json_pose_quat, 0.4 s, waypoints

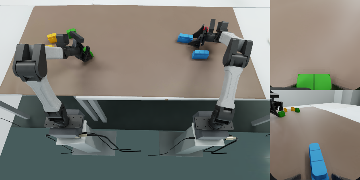R 568 -352 22, 31 93 -18, 95 -32 -4, 66. L 437 340 18, 62 -52 -59, -63 -77 2, 73. Camera -222 18 860, 44 1 -90, 1 -100 0
{"right": {"position": [0.568, -0.352, 0.022], "rotation": [0.384, -0.632, -0.439, -0.510], "gripper": 0.066}, "left": {"position": [0.437, 0.340, 0.018], "rotation": [0.163, 0.840, -0.294, 0.425], "gripper": 0.073}}

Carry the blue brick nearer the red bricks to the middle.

{"right": {"position": [0.571, -0.350, 0.023], "rotation": [0.381, -0.628, -0.443, -0.514], "gripper": 0.067}, "left": {"position": [0.444, 0.340, 0.023], "rotation": [0.159, 0.839, -0.290, 0.432]}}
